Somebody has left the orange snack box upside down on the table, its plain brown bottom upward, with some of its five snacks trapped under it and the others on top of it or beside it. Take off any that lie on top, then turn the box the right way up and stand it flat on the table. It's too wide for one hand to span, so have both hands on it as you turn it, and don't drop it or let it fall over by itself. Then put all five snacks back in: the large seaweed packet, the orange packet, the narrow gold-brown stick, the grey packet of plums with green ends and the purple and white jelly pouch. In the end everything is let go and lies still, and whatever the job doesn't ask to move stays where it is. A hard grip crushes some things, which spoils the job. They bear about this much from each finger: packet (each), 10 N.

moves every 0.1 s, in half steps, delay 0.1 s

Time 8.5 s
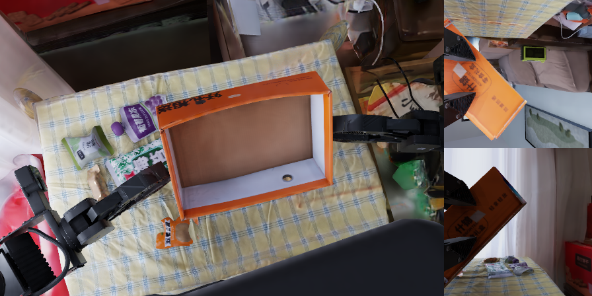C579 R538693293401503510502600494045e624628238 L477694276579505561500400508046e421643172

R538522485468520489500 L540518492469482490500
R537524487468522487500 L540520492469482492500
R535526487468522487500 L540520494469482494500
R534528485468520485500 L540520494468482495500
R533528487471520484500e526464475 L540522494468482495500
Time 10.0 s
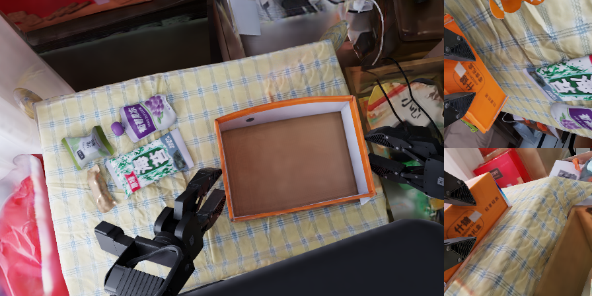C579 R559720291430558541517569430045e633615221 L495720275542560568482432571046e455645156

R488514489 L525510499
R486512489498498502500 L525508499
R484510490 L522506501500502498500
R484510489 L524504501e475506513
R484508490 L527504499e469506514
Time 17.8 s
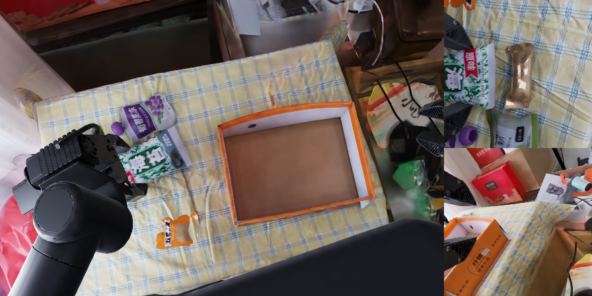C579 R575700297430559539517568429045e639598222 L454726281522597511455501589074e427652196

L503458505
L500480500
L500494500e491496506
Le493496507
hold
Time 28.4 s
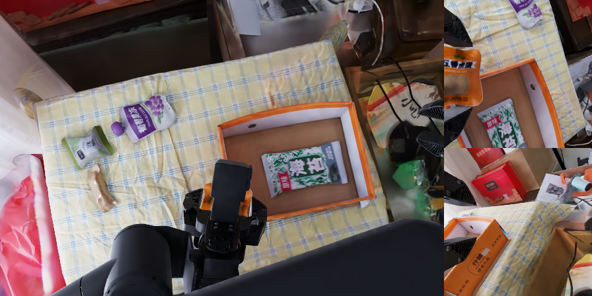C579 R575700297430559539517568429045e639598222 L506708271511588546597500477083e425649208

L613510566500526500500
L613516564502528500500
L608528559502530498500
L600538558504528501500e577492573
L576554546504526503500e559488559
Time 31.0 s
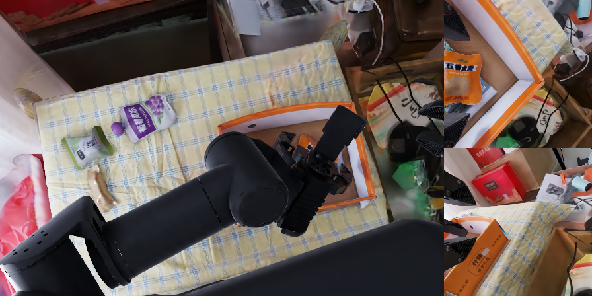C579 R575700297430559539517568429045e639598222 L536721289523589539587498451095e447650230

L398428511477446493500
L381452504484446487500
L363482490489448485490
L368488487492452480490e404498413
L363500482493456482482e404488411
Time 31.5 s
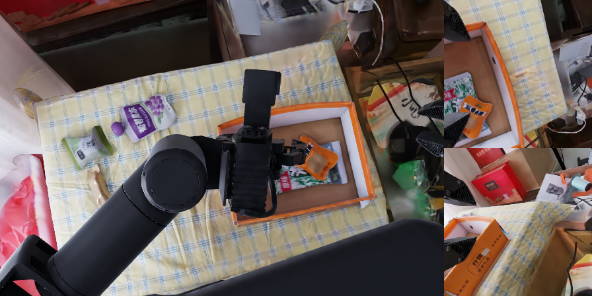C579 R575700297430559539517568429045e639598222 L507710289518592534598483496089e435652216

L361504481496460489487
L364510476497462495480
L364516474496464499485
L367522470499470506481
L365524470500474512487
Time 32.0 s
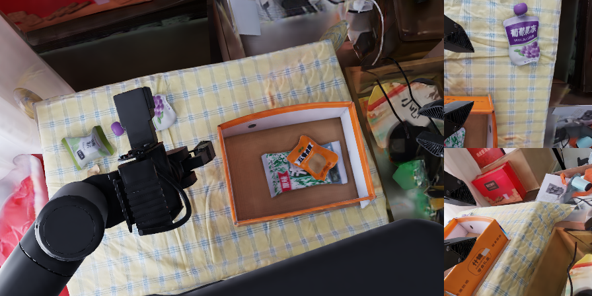C579 R575700297430559539517568429045e639598222 L472712285509592537594479528064e416646197

L370528465500484518485
L370532467503492525490e466466448
L389536463501496525494e477472452
L406536460500494520500
L434536464501496515500
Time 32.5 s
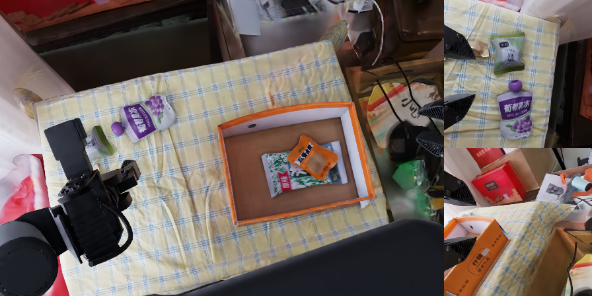C579 R575700297430559539517568429045e639598222 L443720277489591539593496536050e408638185

L454534464500498510500
L481522476
L492510488
hold
hold
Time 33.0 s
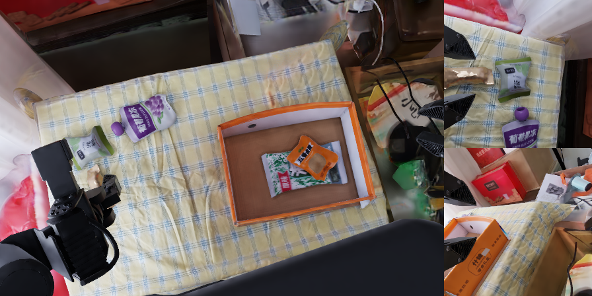C579 R575700297430559539517568429045e639598222 L437724273484591540593500536050e407636181

L496520499
L494536499498496500500
L498542498
L502536502
L502528500
L502520500
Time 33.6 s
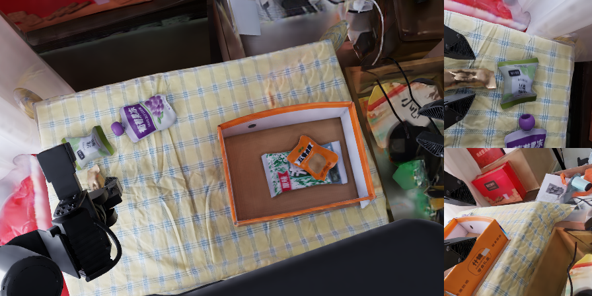C579 R575700297430559539517568429045e639598222 L437732272484591538593500538050e409638181

L500512500
L500506500
L502500500502500500485
L502496498500500500485
L505498497500500500481
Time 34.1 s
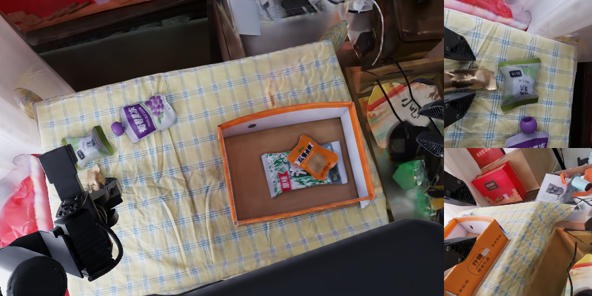C579 R575700297430559539517568429045e639598222 L437733273484591539593500538037e409639181

L500498498500500500488
L500498498500500500492
hold
L500482500
L500468500
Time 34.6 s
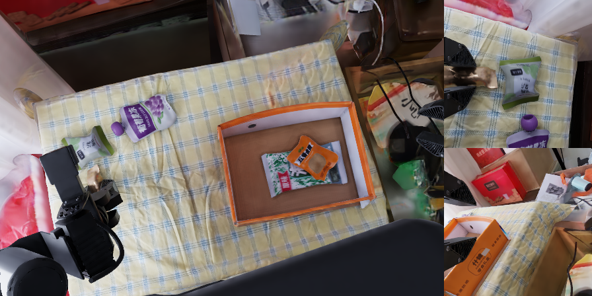C579 R575700297430559539517568429045e639598222 L437731272484591539593500538029e408638181

L498444502
L498430502
L497440504
L499458504
L500480500
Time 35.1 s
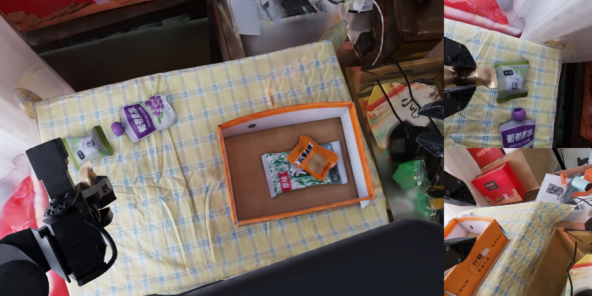C579 R575700297430559539517568429045e639598222 L437719272484591539592500538029e405634180

L500492502
hold
hold
L512474500501506494500
L526450501502510488500
L568440508506516483500
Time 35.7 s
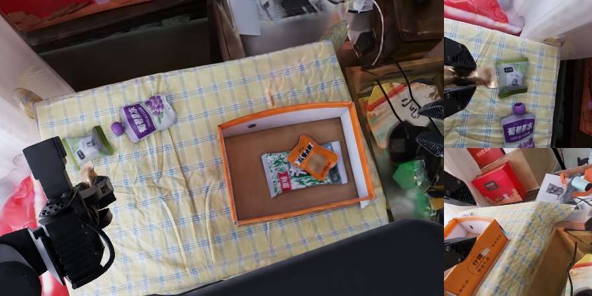C579 R575700297430559539517568429045e639598222 L440714272489591540594496535029e404633180

L605446507507520477500
L629462508507520477500
L631474507506520481500
L638486506507518487500
L633490509506516491500e574566519
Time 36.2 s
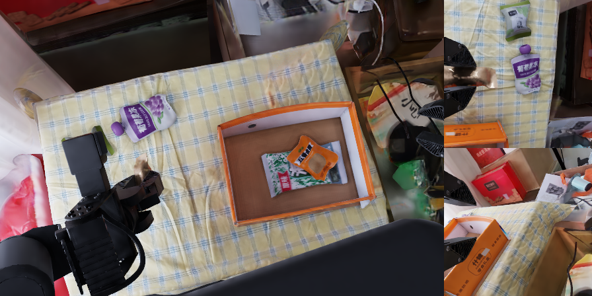C579 R575700297430559539517568429045e639598222 L469705274510589545596480518029e410639183

L640500504503516495500
L635504508504514499500
L638512504502514502500
L636518506500514508500
L632528505499514514500
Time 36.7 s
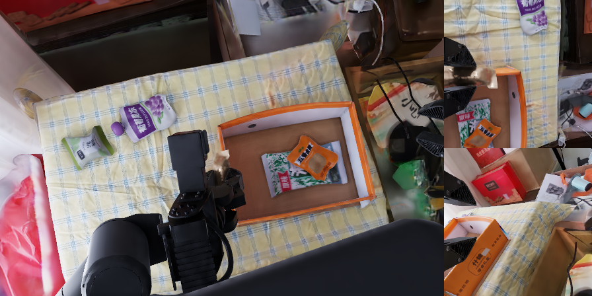C579 R575700297430559539517568429045e639598222 L502707276514588545598482506029e432653191

L628534504498512518500e623532546
L602550501496512522500e608520543
L580560498496512522500
L536566501497508516500
L516562499498506508500
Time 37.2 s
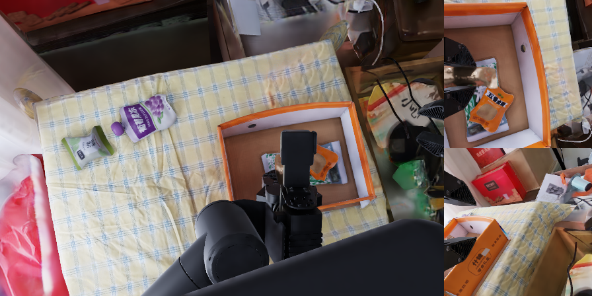C579 R575700297430559539517568429045e639598222 L524720276503591542600498497029e453658201

L498552502
L502538498
L502518500500500500513
L502504500500502500513
L504498503500502500510
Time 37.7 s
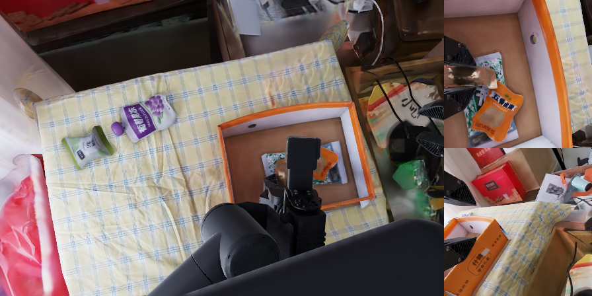C579 R575700297430559539517568429045e639598222 L523728276501591542600500496037e455658203

L504498501
L504498501
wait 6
L495468503501500496500
L489436506502500492500
L452412525510516484500
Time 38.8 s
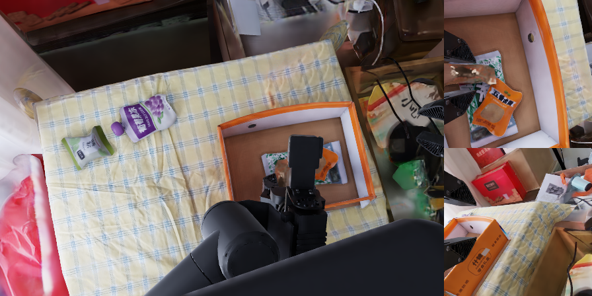C579 R575700297430559539517568429045e639598222 L524722276505591542600497495040e448656203

L419410534517534477500
L375432552524540483500
L364452554528544485500
L353480551525542499510
L351494549522540511510
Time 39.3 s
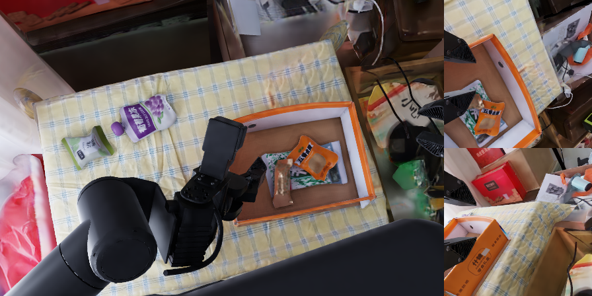C579 R575700297430559539517568429045e639598222 L497709285536580548589486457042e416645205

L359506542511540517516
L358516534501540525511e434428525
L356524535492540531515e458440544
L359530532484540536511
L361532530478540538514
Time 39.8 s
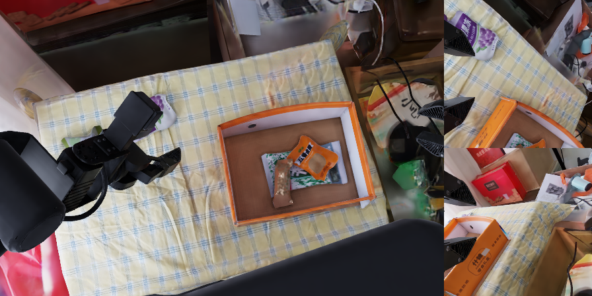C579 R575700297430559539517568429045e639598222 L463714293535588532567500426063e398627213

L364536525473542541510
L380536516475538540506
L395536505479532534500
L423532488485518521500
L442528482495508513500
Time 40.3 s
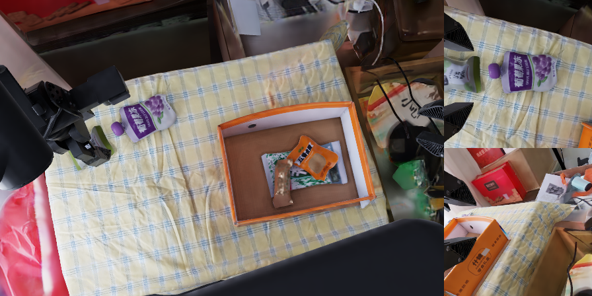C579 R575700297430559539517568429045e639598222 L434724294511599505542500409072e396618228

L471516484499502506500
L488506491
hold
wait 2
L504520499498502500500
L509538498498504500500
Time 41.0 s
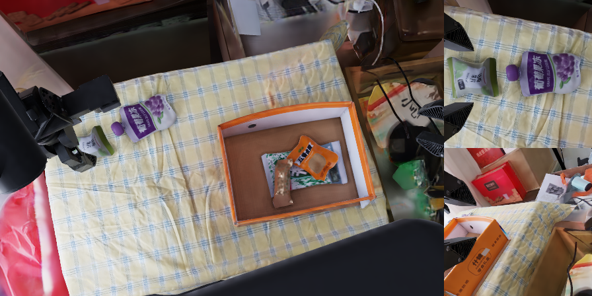C579 R575700297430559539517568429045e639598222 L432726293509599505542501409072e397618229

L507546495
L503546495
L498534498
L501526496
L500514500
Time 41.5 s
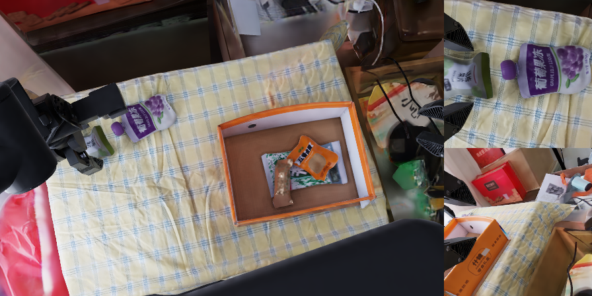C579 R575700297430559539517568429045e639598222 L433735293510599504541500409072e400621230

L500508498
L500500500500500500487
L500494500500500500487
L500494500500500500481
L500494502500500500488
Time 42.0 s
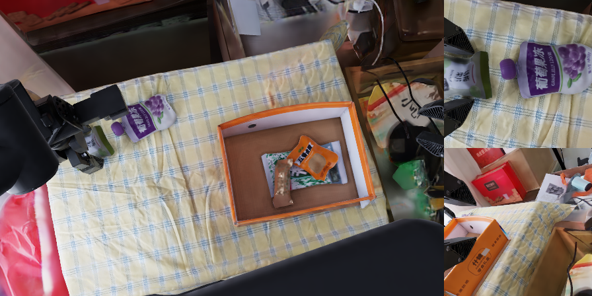C579 R575700297430559539517568429045e639598222 L433736292510599504541500409059e400622230

L498494500500500500492
L500496500
L500482500
L500466500
L499444504
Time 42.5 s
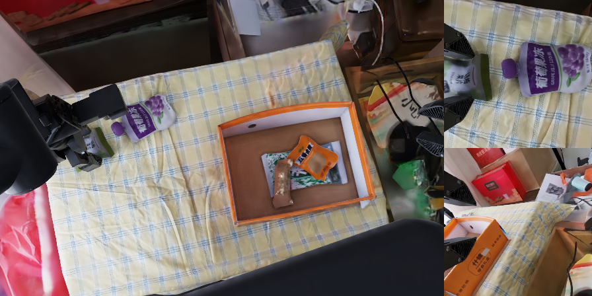C579 R575700297430559539517568429045e639598222 L433732292509599503541499409053e398620230

L499428506
L500438508
L503454507
L502478502
L501490504
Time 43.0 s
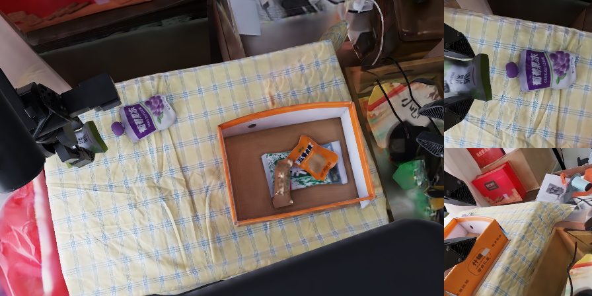C579 R575700297430559539517568429045e639598222 L433720292509599504540500409053e395615229

hold
hold
L526484503501500496500
L554470507502500492500
L596458508503502484500
L624454501503502478500
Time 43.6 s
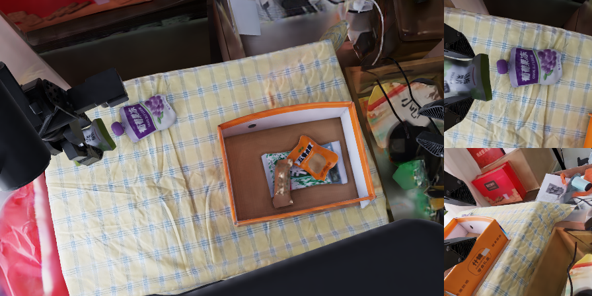C579 R575700297430559539517568429045e639598222 L442715293515599504541498409053e396616230

L637460492501502474500
L635464487501502476500
L637470481501502478500
L641472480501502478500e543556507
L639478478502506480500e549556508
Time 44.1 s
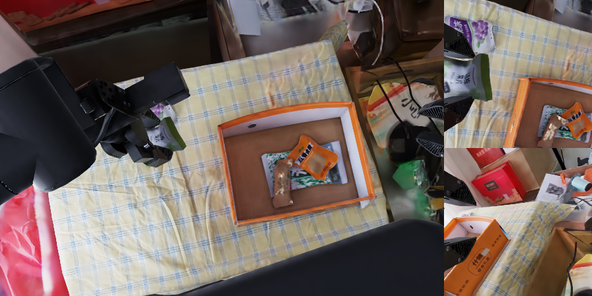C579 R575700297430559539517568428045e639598222 L476707289534594504539490408053e403623233

L640482476504510480500
L638494473507518485500
L637506471510526490500
L612534470509534508500
L581558474509536526500
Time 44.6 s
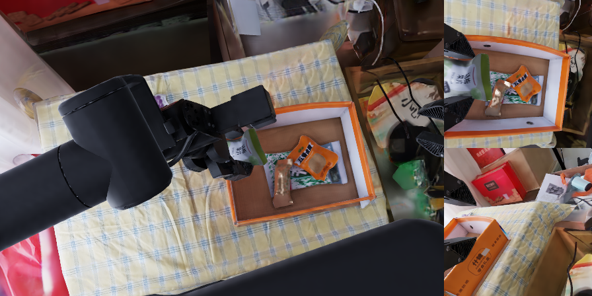C579 R575700297430559539517568428045e639598222 L509708283543590503521494402053e419632241

L535568487506532540500
L502572492503526546500
L487570503502518537500
L494566501501514527500
L494556501499506516500
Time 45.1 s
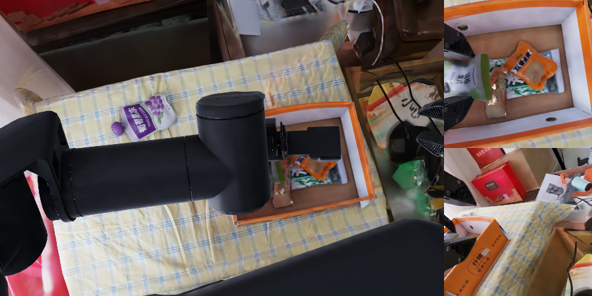C579 R575700297430559539517568428045e639598222 L513726282512599500501500400053e439631254

L500544500499502506500
L498524500500500500513
L499510496500502500513
L500502498500502500510
hold
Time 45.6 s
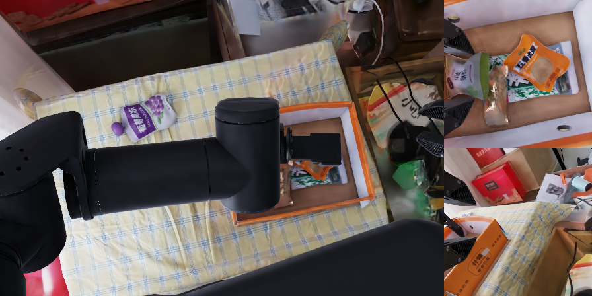C579 R575700297430559539517568428045e639598222 L513730282511599500500500400064e442631255

hold
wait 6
L493470505
L486440509500500498500
L459416532500498488500
L435408548498498479500
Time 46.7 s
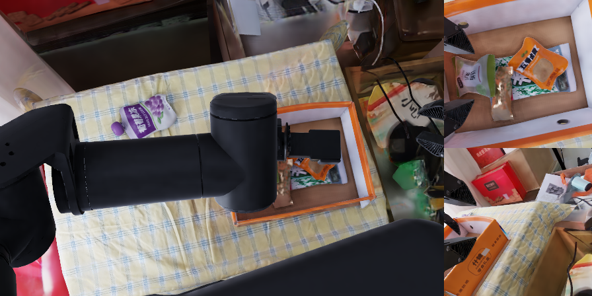C579 R575700297430559539517568428045e639598222 L508718284516599498499498400065e432626254

L404430570499498477500
L396454577499500473500
L380488575497484477514
L376508576494470480514
L384528566493458482521
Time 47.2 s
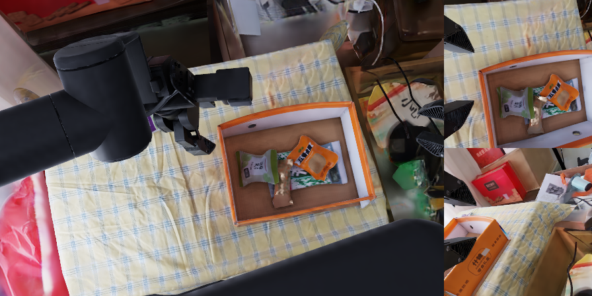C579 R575700297430559539517568428045e639598222 L485711300536593497507495400075e411617248

L383540560493446484515
L407544536502448492510
L424544523514454501500
L460542496512472502500
L475542481508486502500
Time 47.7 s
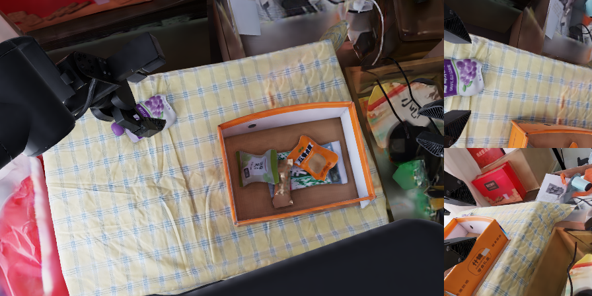C579 R575700297430559539517568428045e639598222 L462722310538591517544499410090e404621236

L493524486504494501500e497520475
L495508493
hold
hold
hold
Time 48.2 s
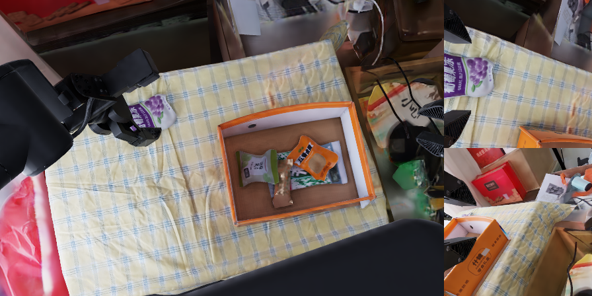C579 R575700297430559539517568428045e639598222 L461725308537591520546501411090e403625232

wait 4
L504522503
L507542506498500498500
L504550501
L499550496
L499540496
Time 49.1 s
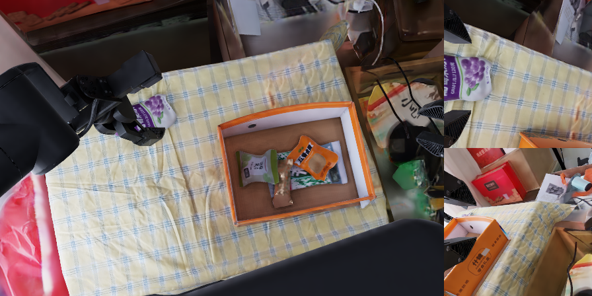C579 R575700297430559539517568428045e639598222 L462732309538590520546500411090e406627233

L501530494
L499516496
L498508498
L498500498500502502486
L496494497500502502486
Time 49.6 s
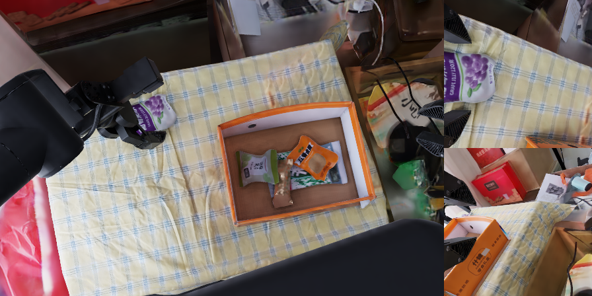C579 R575700297430559539517568428045e639598222 L462736309538591519546499411088e408629234

L496490497500500500481
L494492499500500500488
L496496501500500500493
L498496502
L498482502
